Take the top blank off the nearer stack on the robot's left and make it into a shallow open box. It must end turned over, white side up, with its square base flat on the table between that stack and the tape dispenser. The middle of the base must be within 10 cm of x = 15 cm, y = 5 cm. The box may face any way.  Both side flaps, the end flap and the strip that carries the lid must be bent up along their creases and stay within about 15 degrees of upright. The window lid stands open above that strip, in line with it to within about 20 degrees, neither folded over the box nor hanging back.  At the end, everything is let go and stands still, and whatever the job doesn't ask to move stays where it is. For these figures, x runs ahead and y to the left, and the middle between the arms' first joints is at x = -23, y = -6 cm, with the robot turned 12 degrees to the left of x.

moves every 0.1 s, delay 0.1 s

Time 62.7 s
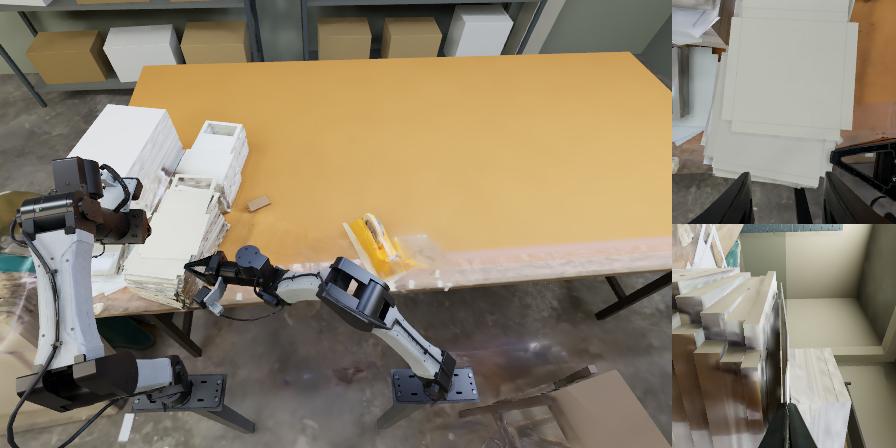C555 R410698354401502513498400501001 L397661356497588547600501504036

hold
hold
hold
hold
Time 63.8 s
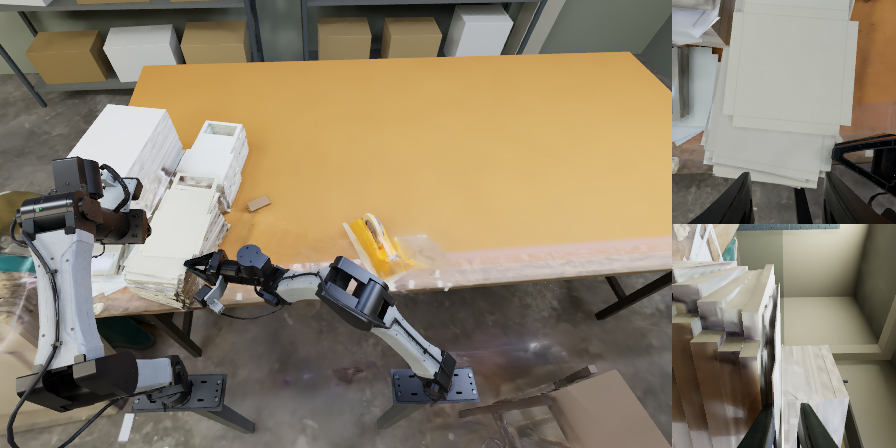C555 R410697355401501513499400500014 L397661356497588547600501504036

R500506499
R502506499499500498517
R504506499499500498517
R510510498498500496527
R515515496497500495519
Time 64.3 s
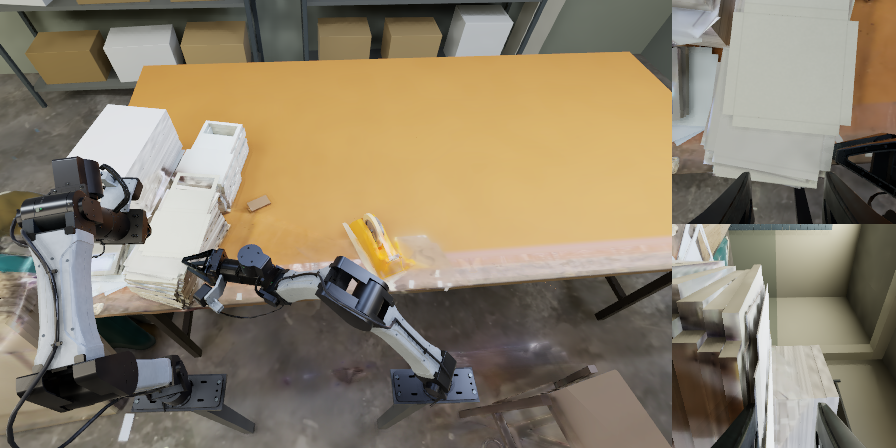C555 R410695355401497513503400498034 L397661356497588547600501504036

R523519506497498493510
R527520517497497493500
R525499531499496499500
R521485537501495503500
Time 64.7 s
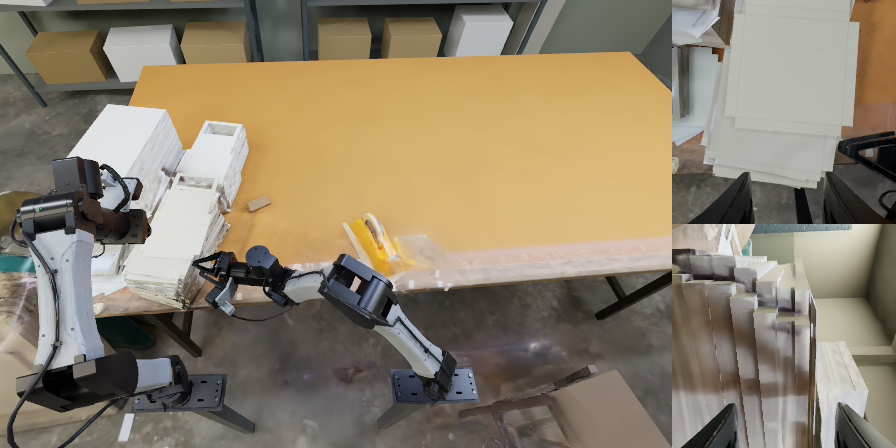C555 R416703358401506512495400502048 L397661356497588547600501504036

R514482533502494504500
R506483525502493504500
R501489518502493503500
R499500507500494500500
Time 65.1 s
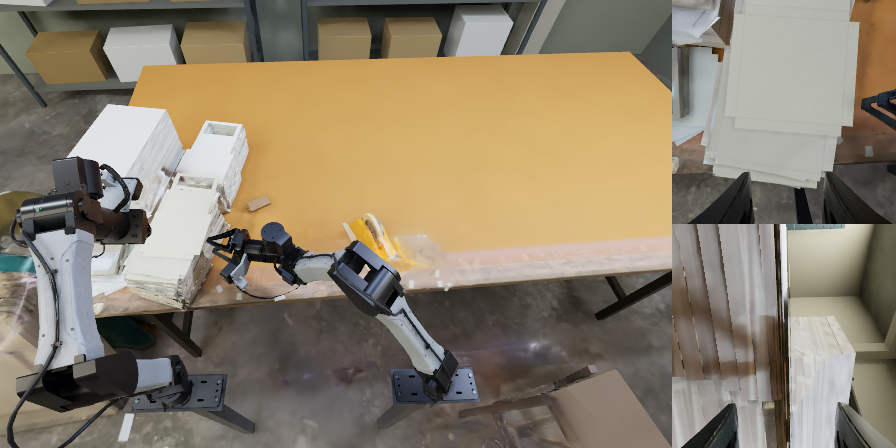C555 R422698372401502511498400501048 L397661356497588547600501504036

R498505500499495499500
R494505496500496499500
R489502498
R486500499
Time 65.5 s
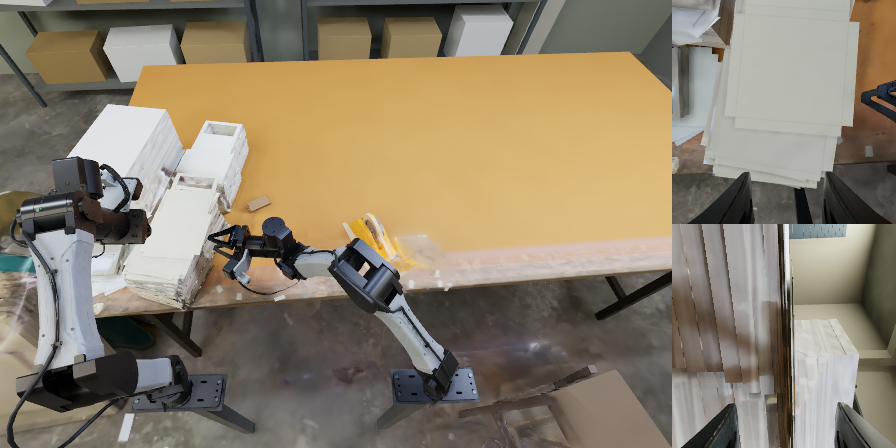C555 R421699373400503508497400502048 L397661356497588547600501504036

R486499499
R486499497
R486497495
R487497495
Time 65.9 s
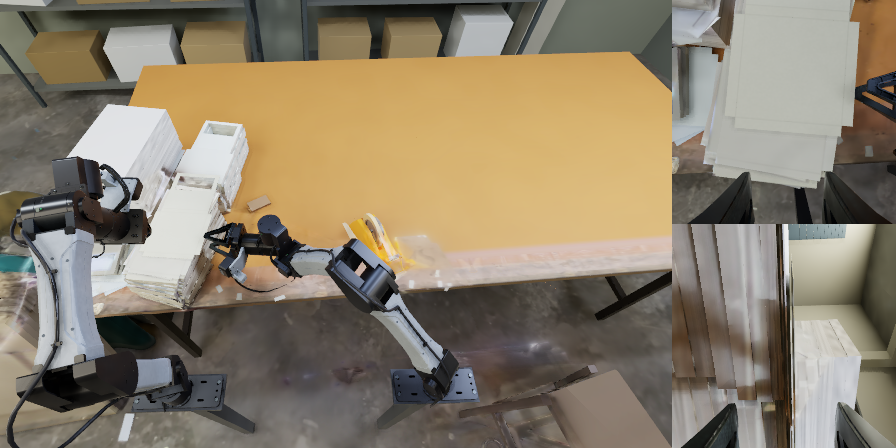C555 R418699375400503507497400502048 L397661356497588547600501504036

R488497496
R489497497
R492499497
R494500497
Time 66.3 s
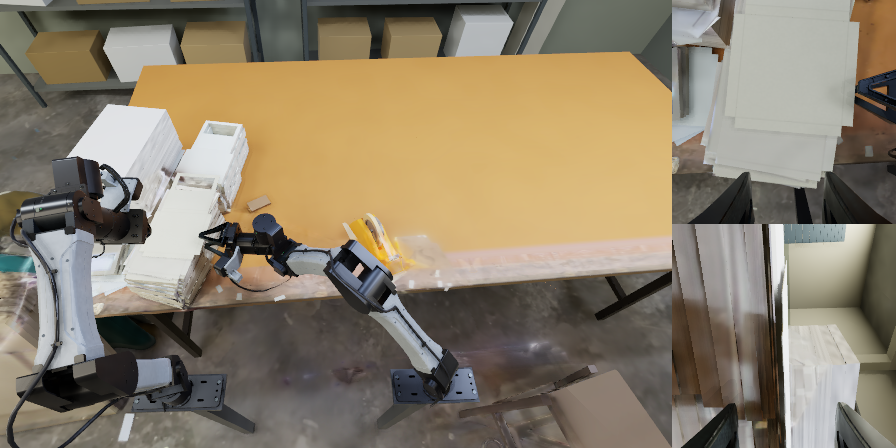C555 R416698374400503506497400502048 L397661356497588547600501504036

R495501497
R496500497
R495499497
R495499497
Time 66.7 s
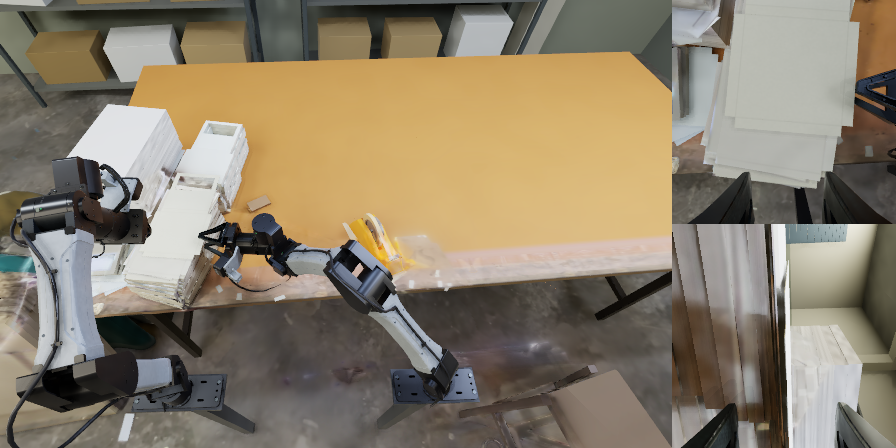C555 R415698374400504506496400502048 L397661356497588547600501504036

R496499497
R498499498
hold
R500498501
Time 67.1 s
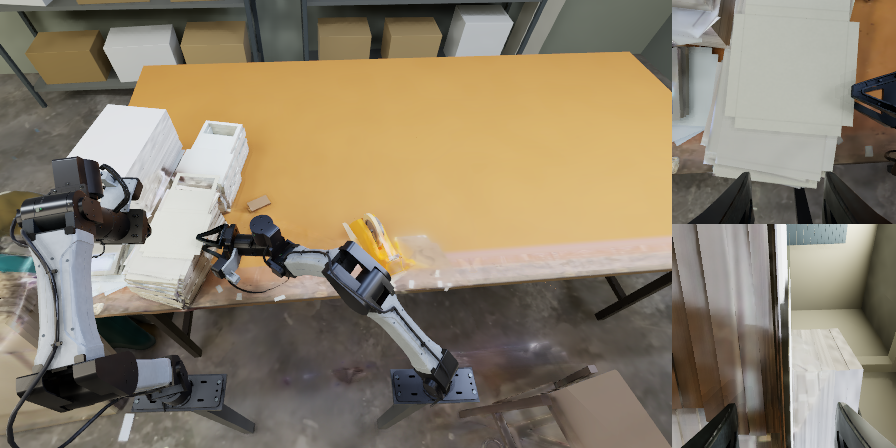C555 R414699373400504505496400502048 L397661356497588547600501504036

R500498501
R500498501
R500498501
R500497501
R501498501
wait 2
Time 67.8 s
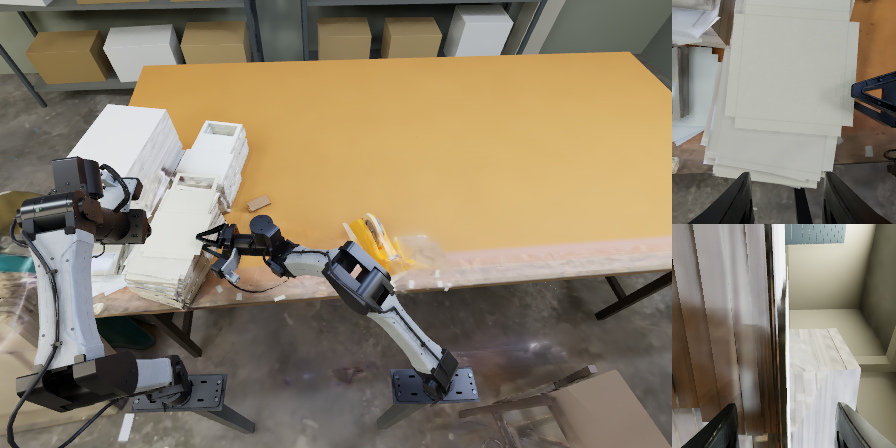C555 R414698373400503506497400501048 L397661356497588547600501504036

hold
hold
hold
R502501500499500500476
R503500500499500500476
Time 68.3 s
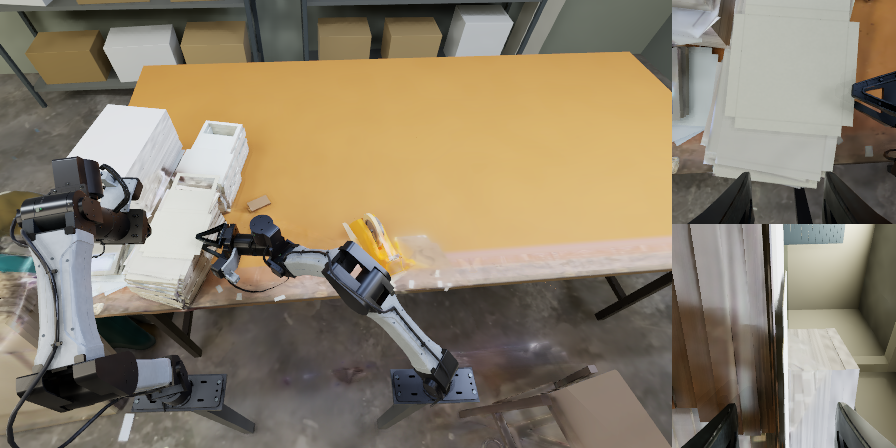C555 R414698373400503506497400501043 L397661356497588547600501504036

R503501500499500500487
R502501499
R502502498
R502503499
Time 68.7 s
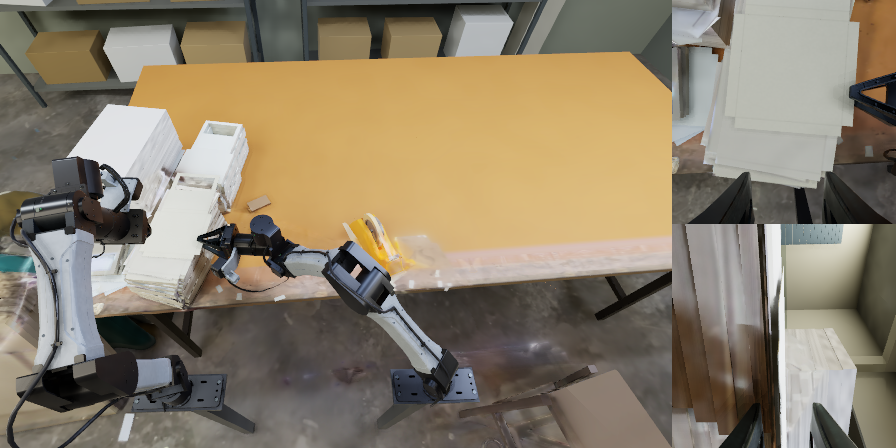C555 R414698373400502506498400500025 L397661356497588547600501504036

R502502499
R502502499
R502502499
R501499499
R500497499
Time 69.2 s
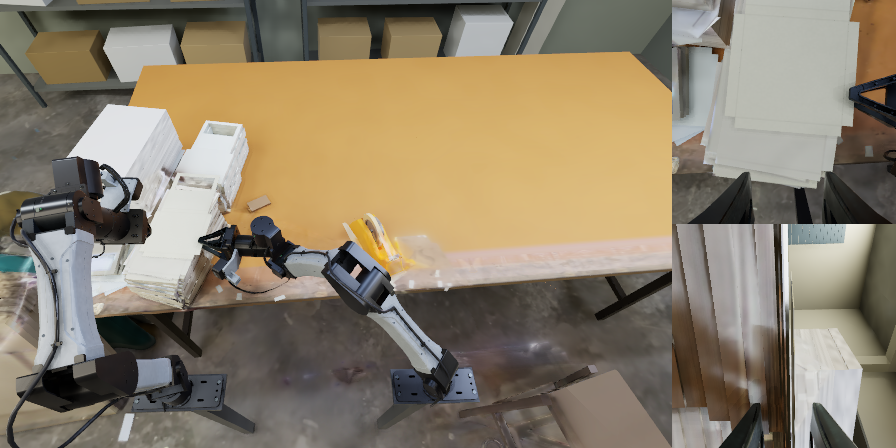C555 R415699373400503506497400501025 L397661356497588547600501504036

R500495500
R500495500
R500495500
R500495500
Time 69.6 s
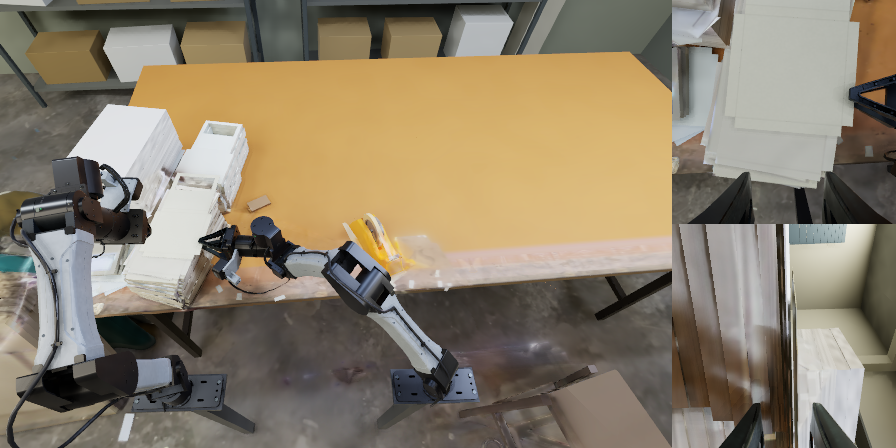C555 R415700373400503506497400502025 L397661356497588547600501504036

R500494500
R500492500
R500492500
R500493500
R500493500
R500493500
R500493500
R500492500
R500493500
R500493500
R500493500
R500494500
R500496500
hold
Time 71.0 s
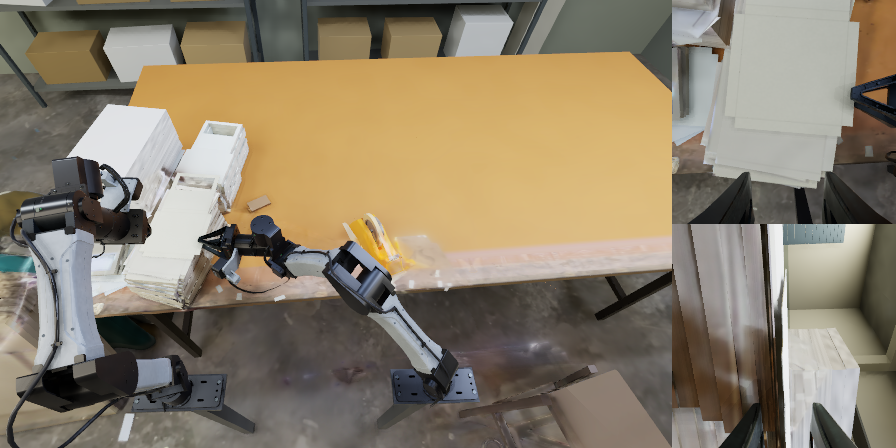C555 R415698373400503506497400502025 L397661356497588547600501504036

hold
hold
hold
R500500500501500500476
R500500501501500500476
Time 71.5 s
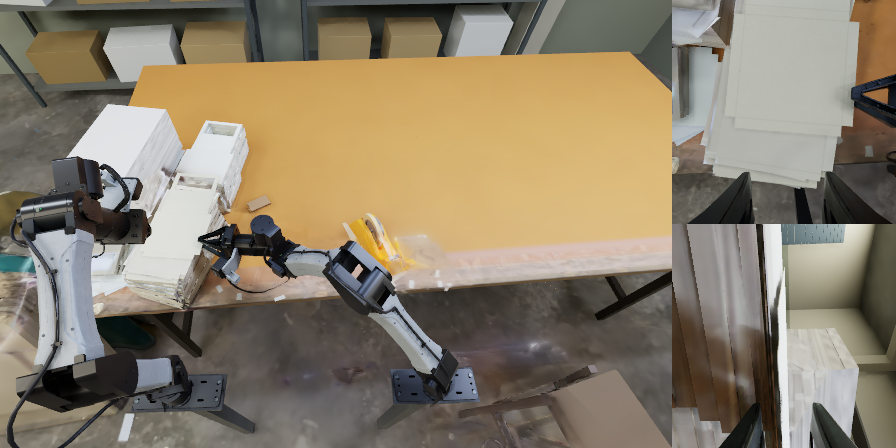C555 R415698373400503506497400502017 L397661356497588547600501504036

R500500501500500500492
hold
hold
hold
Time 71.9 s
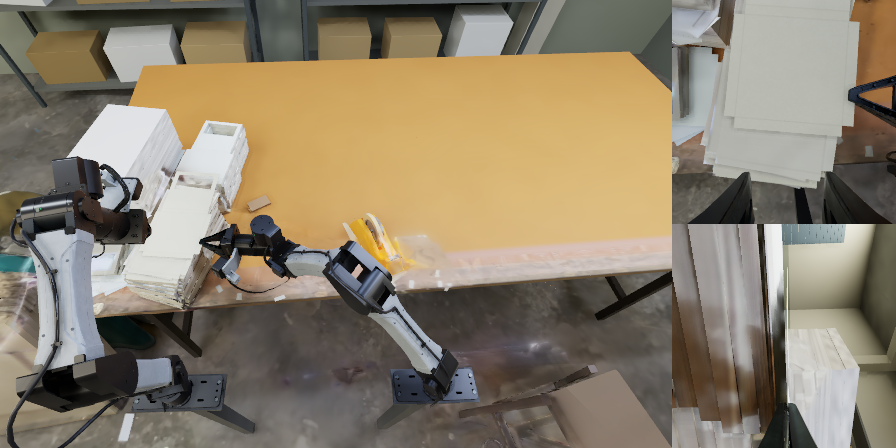C555 R415698373400503506497400502001 L397661356497588547600501504036

R503489500500501499500
R506478499499501498500
R512465498498502495500
R518458496496503492500
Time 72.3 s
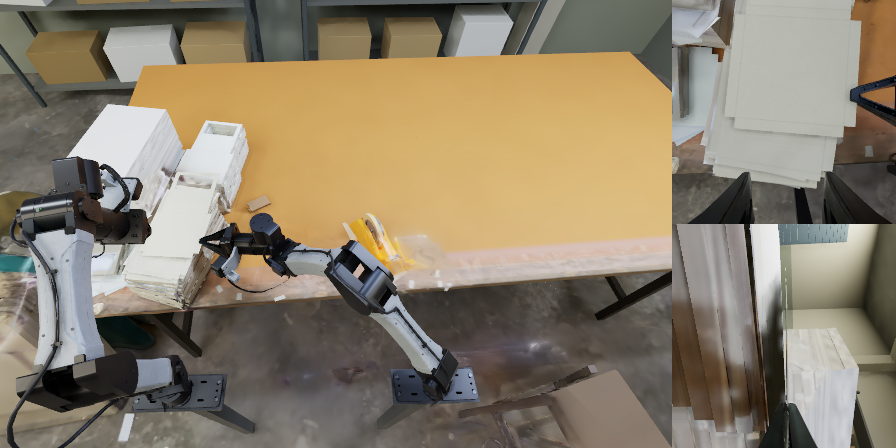C555 R415695372400504506496400503001 L397661356497588547600501504036

R521464497495504490500
R526476497494505487500
R530490498492505484500
R529503499491505483500
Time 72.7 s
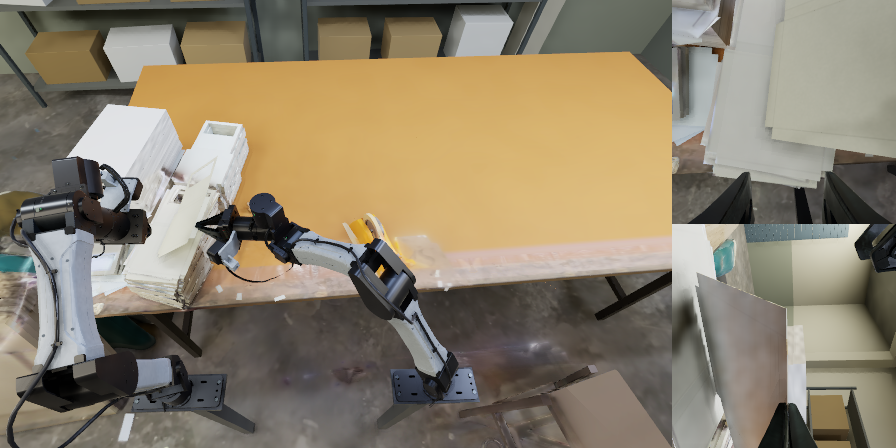C555 R421674370401508508493400504001 L397661356497588547600501504036

R533505498491505483500
R536505496491505483500
R537506495492505484500
R539504493492504484500
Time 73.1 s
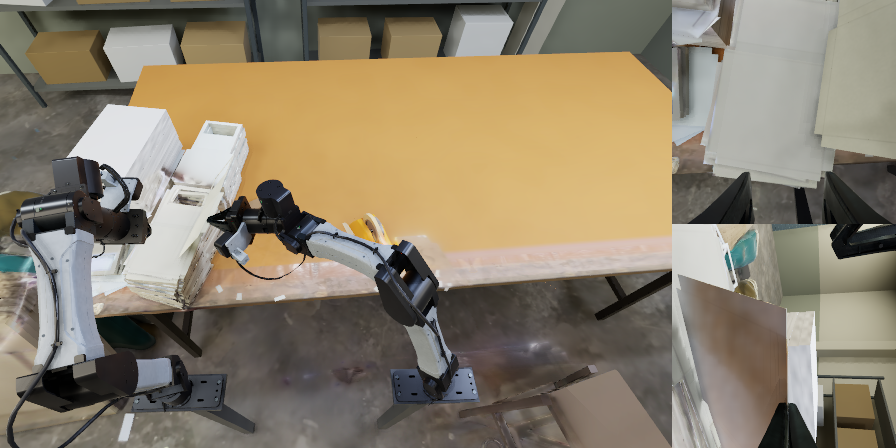C555 R430667369403520512481402511001 L397661356497588547600501504036

R542505492492504485500
R540509492492504485500
R542513492492504485500
R543514491492503485500
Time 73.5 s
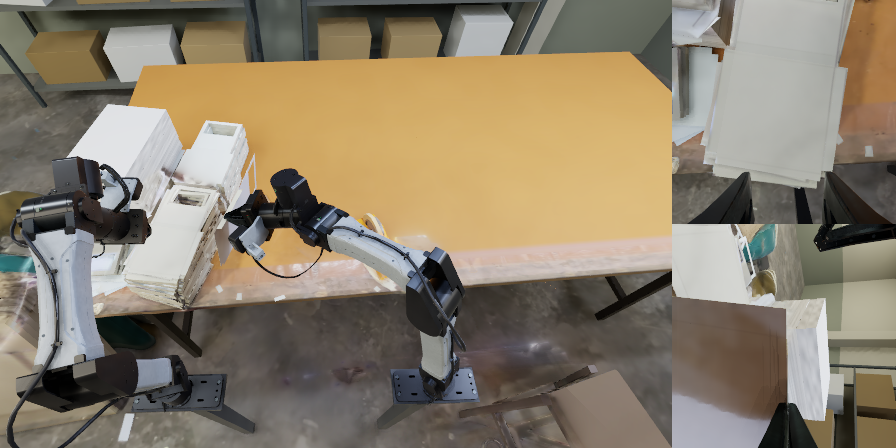C555 R442661367406530515473405517001 L397661356497588547600501504036

R542518491492503485500
R543518491492503486500
R545519490492502486500
R542520490493502487500
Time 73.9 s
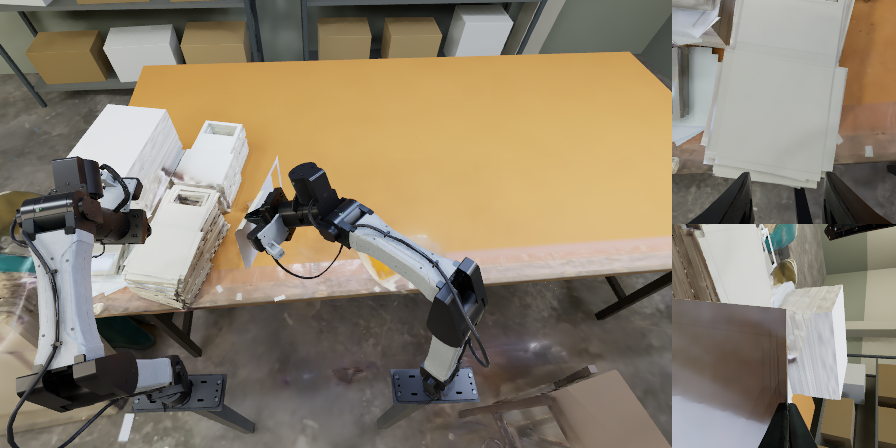C555 R455658365410540517464409523001 L397661356497588547600501504036

R543520489493501487500
R544521487492501488500
R541522487492501488500
R528522489476509495500
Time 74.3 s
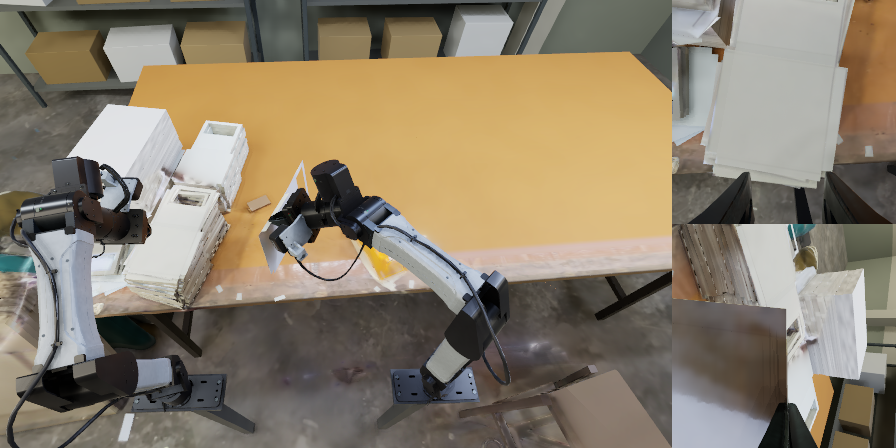C555 R469658363415548520458414528001 L397661356497588547600501504036

R513521491460518502500
R503522494446527507500
R501521496439532509500
R500519497435535511500
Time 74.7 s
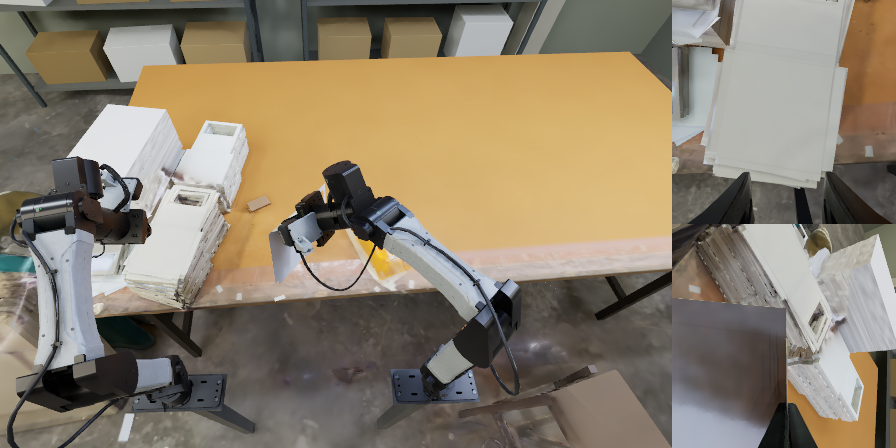C555 R474659361417552520468426559001 L397661356497588547600501504036

R499517497434536512500
R499516498433537513500 L509497497501502492500
R499516498433537513500 L519495494502504484500
R499516498433537513500 L529493492503506478500
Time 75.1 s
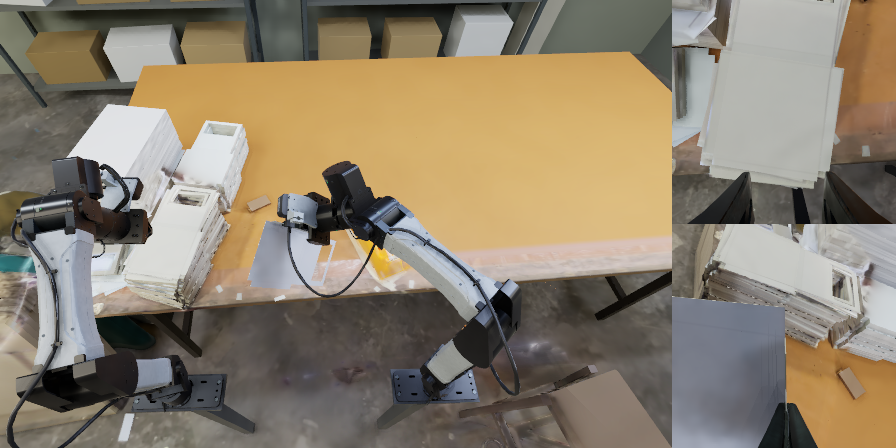C555 R475659361417553519503470595001 L398661356500588548600498503036

R499516498433537513500 L533492491504506474500
R499516498433538513500 L538492491504507473500
R498516498433538513500 L540495492504507471500
R498516499433538513500 L541500493502507470500
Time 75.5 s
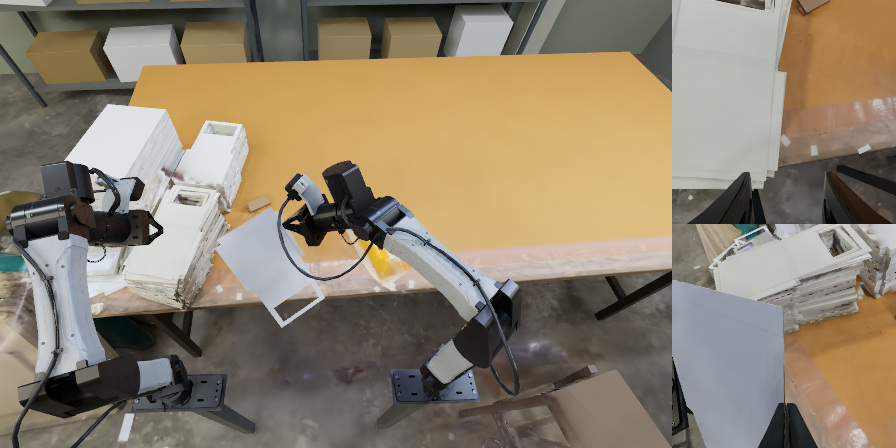C555 R475659360417553519539530587001 L407658354522583552597477496036

R499515499433537513500 L541502494502507470500
R506516498450525516500 L540500498503507470500
R514516497467514518500 L540498501505507470500
R520513497482506521500 L541498503506507470500
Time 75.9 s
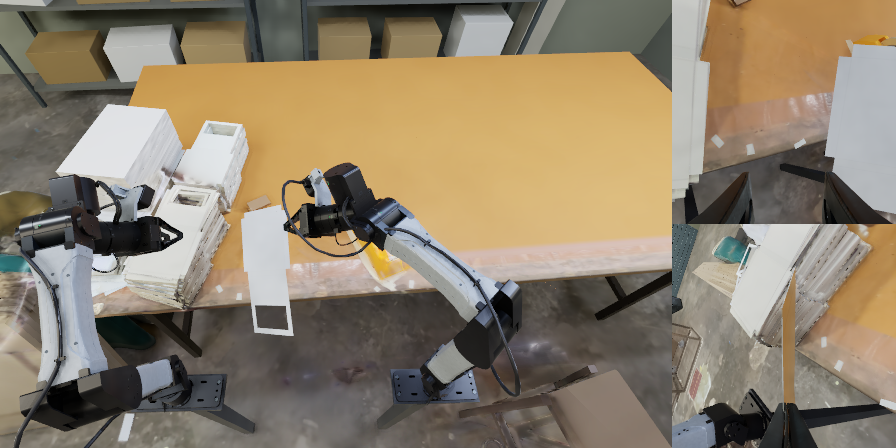C555 R476662359416552518554573541001 L418659352546573551587451490036

R518499498493501525500 L541498505506507470500
R514491498499498528500 L541497507506507470500
R513489498502497529500 L540496509507507470500
R514490498503496529500 L538497511507507471500
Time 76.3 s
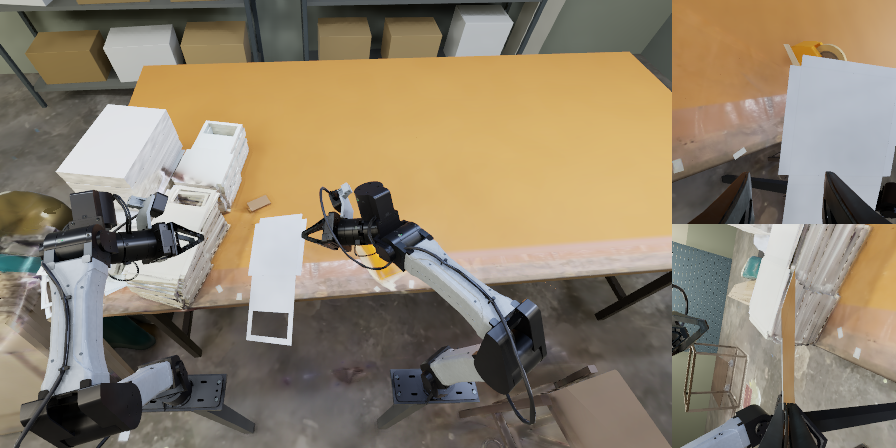C555 R485667358409537519541587527001 L430662352567555550570430484036

R515489497504496529500 L538497512508507471500
R515487497505495527500 L534495514508506472500
R513485496505495524500 L529493514508505475500
R511484495506495521500 L523489514508504478500
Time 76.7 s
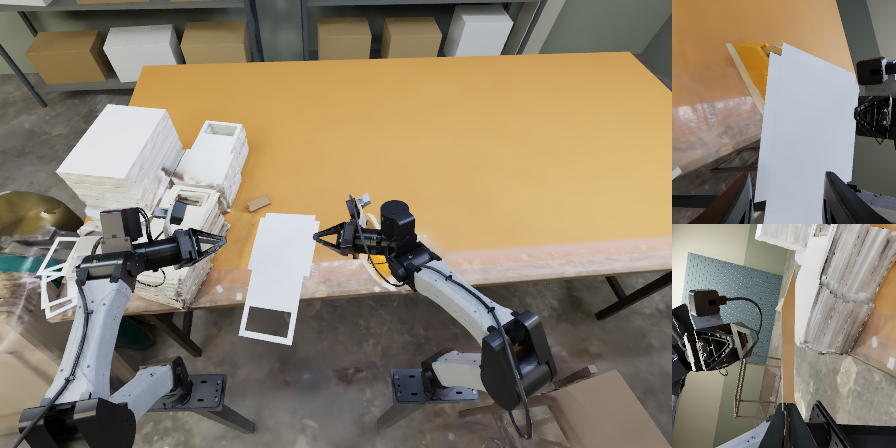C555 R491668359403515520519595524001 L441666353582534547548415479036

R507485494506496515500 L514485511508503485500
R503489495505496510500 L511485509508503488500
R501494497504497505500 L510487507508502490500
R500500498503498503500 L511494505506503490500
